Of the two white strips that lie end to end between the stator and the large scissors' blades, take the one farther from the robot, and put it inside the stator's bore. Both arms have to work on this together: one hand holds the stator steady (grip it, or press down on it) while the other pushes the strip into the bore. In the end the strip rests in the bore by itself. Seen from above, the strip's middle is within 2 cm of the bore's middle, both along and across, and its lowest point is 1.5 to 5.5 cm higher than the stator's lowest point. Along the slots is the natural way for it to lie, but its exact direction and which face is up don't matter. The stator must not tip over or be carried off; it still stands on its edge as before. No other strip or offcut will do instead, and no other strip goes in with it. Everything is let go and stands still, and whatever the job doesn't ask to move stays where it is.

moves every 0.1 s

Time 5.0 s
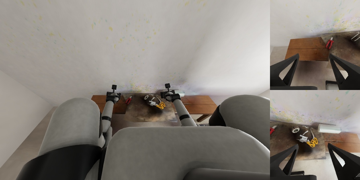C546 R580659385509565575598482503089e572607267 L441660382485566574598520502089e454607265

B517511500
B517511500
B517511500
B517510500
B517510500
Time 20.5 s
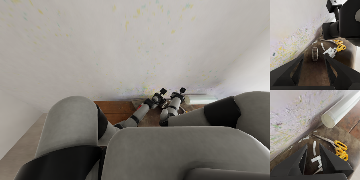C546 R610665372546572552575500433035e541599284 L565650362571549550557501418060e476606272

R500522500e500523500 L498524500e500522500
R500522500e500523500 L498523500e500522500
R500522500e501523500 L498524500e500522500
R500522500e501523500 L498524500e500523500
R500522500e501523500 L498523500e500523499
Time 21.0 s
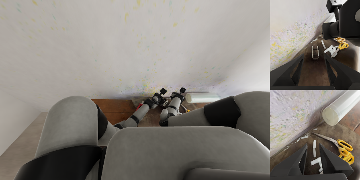C546 R610665372546572552575500433035e541599284 L565650362571549550557501418060e476606272

R500522500e501523500 L498524500e500523499
R501522499e501522500 L498524500e500522500
R501522499e500522500 L498524500e500522500
R500522500e500523500 L497524500e500523500
R500522500e501523500 L497524500e500523499
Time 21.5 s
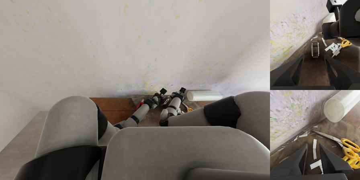C546 R609665372546572552575500434035e541599284 L565650362571549550557501418060e476606272

R501522500e501523500 L498524500e500523500
R501522500e501523500 L498524500e500522500
R500516500e501517500 L498518500e500517500
R500511500e500511500 L498512500e500511499
R500506500e500506500 L498508500e500506500
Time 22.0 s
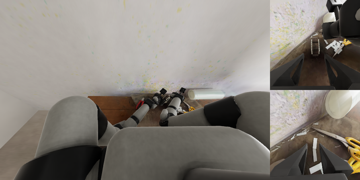C546 R609665372546572552575500434035e541599284 L565651362571549550557501418060e476606272

R499505500e499506500 L499506500e499506500
R501503500e499506500 L499504500e499506500
R501503500e500506500 L498505500e499506500
R500504500e501505500 L497505501e500505499
R501504500e501505500 L497505500e500505499
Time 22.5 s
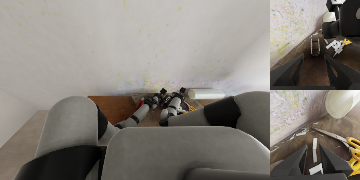C546 R610665372546572552575501433035e541599284 L565651362571549550557501418060e477606272

R500505500e500506500 L498505499e499506500
R500505500e499507500 L498506500e499507500
R501505500e500506500 L498506501e500506500
R501504499e500505500 L498506500e500505500
R500504500e499505500 L498507499e499505500
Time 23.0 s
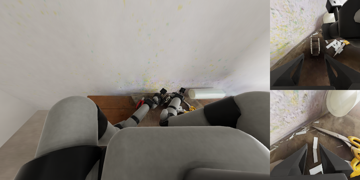C546 R609666372545572552575501434035e541600284 L565651362571549550557501418060e477606272

R500504500e499506500 L498506500e499506500
R501504500e499507500 L498505500e499507500
R501504500e500507500 L498506501e499507500
R500504499e500505500 L498506500e500505500
R500503499e500504500 L498505500e499504500
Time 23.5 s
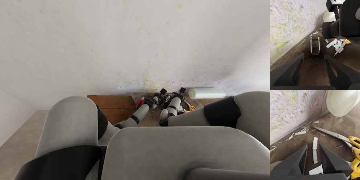C546 R609665372546572552575501434035e541599284 L565651362571549550557501418060e477606272

R500502500e500504500 L498503500e499504500
R500502500e499504500 L498502500e499504500
R500502500e499504500 L498502500e499504500
R500503499e499504500 L498503500e499504500
L498502500
L498502500
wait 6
R501504499 L502502501
R503507498 L505504502499499500500
R503510498 L506507502
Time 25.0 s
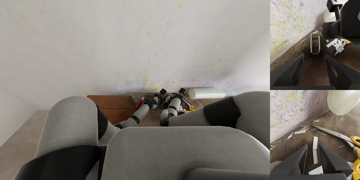C546 R609668372545572552575501434035e541600284 L565652362571550549557499418060e478606272

R503510498 L507505503
R503510497 L506504505
R504507499e501496506 L504505506501499501500
R504505500e500495507 L505504506
R501502502 L506503506501498501500
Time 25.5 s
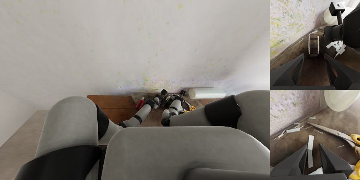C546 R612672370546572551574500433035e543599284 L568656362571551549558498419060e481605274

R496502504 L506503506
R498502502 L506502506
R499502501 L503502504
L502502505
R500501501 L503502507
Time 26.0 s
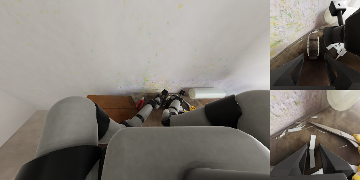C546 R611673370546572552575500434035e543599285 L570657363570551550559497419060e484604275

Re498496506 L503501505
R499502501e498495506 L504499505
R499502501 L503500505
R498502502 L501500504
R499502501 L500500503
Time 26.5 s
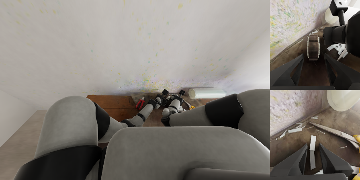C546 R611673371546572552575500434035e543598286 L572658365570551550559497419060e486603277

R499502500 L500500503
L500499503
L500499503
L500499503
hold
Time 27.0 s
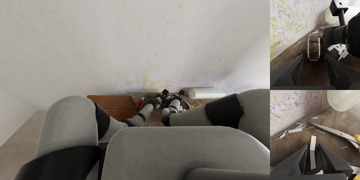C546 R611673371546572552575500434035e543597286 L572658365570551550559498419060e487602277

hold
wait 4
R500501500499500500495 L500501500500499500495
R500501500499500500495 L500501500500499500495
R500501500500500500492 L500501499500500500492
R500501500500501500492 L500501499500500500492
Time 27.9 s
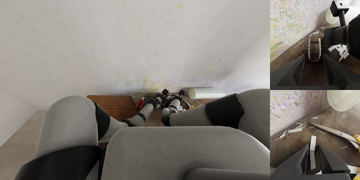C546 R611673371546572552575500434029e543597286 L572657366569551551560499420053e487602277

R500500500500500500492 L500502499500500500492
R500501500500500500492 L500502499500500500492
R501500500500500500492 L500501499500500500492
R501499501500500500492 L500501500500500500492
R500500500500500500493 L500500500500500500492
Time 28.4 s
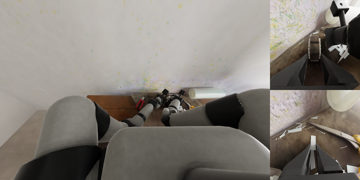C546 R611673371546572552575500434013e543597286 L572657366569551551560499420035e487602277

R500501500500500500494 L500501500500500500492
R500501500500500500495 L500501500500500500492
R501500500500500500495 L500501500500500500492
R500501500500500500495 L500501500500500500492
R500501500500500500506 L500501500500500500495
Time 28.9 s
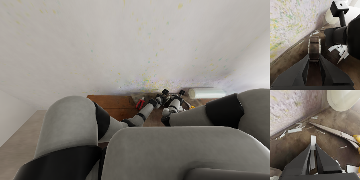C546 R611673371546572552575500434013e543597286 L572657366569551551560499420027e487602277

L500501500500500500495
R500495500 L500501500500500500506
R500490500
R500488501
R498491500501498500500
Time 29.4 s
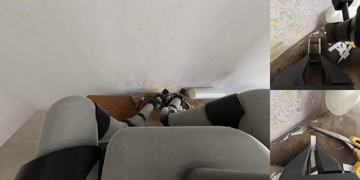C546 R611668372546572553575501434013e541598286 L572657366569551551560499420027e487602277

R494494497501490500500
R493494495501484500500
R493497491501482500500
R492500489501482499500e504524468
R492501489502482499500e509523467
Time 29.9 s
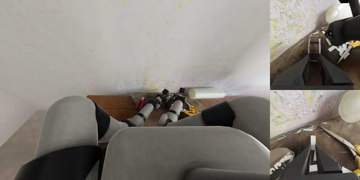C546 R605664371528569567591504458013e539604276 L572657366569551551560499420027e487602277

R496502487501482499500
R495502487501482499500
R492500490502482498500
R493500491502482498500
R493501491502481498500
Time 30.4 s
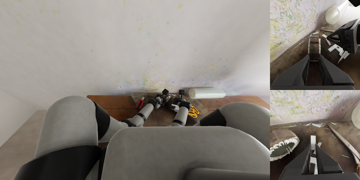C546 R601664367507567574599505485013e544611264 L572657366569551551560499420027e487602277

R493500492502481498500
R491499493503481499500
R491499493503481499500
R491500493503481498500
R491501493502481498500
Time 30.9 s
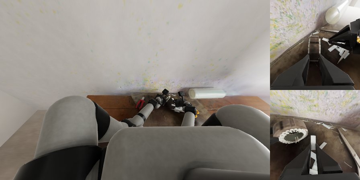C546 R597663364483563576598504518013e553614255 L572657366569551551560499420027e487602277

R489502493502480499500
R489503492502480500500
R491504492502482499500
R496503494501489499500e518499493
R497503495501491499500e516499494
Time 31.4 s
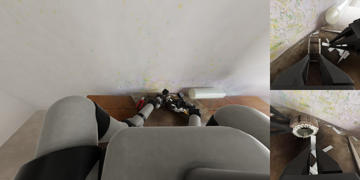C546 R592663361461560570588502547013e563614251 L572657366569551551560499420027e487602277

R494503495501489499500
R493504494501487500500
R496501497501492500500
R497502497501492499500
R494500498502489499500
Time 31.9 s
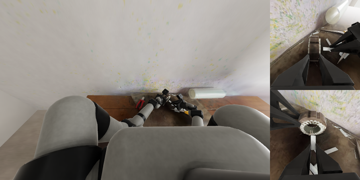C546 R589665358450559563579501561013e568613249 L572657366569551551560499420027e487602277

R496500498501491499500
R499500500501496500500
hold
hold
hold
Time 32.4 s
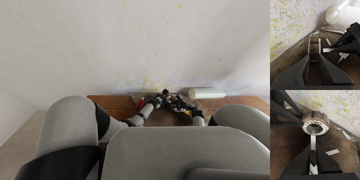C546 R588665357447559561576501565013e570613250 L572657366569551551560499420027e487602277

hold
R495500509500502499500
R490501516500504500500
R492501514500503500500
R494500513501503500500
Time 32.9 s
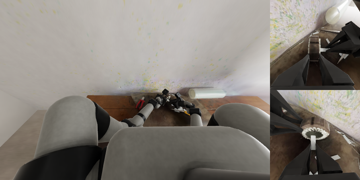C546 R585664361447558562576501565013e569613252 L572657366569551551560499420027e487602277

R495503511500504499500
R492503511500503500500
R494502510500503500500
R499502507500503499500
R497502506
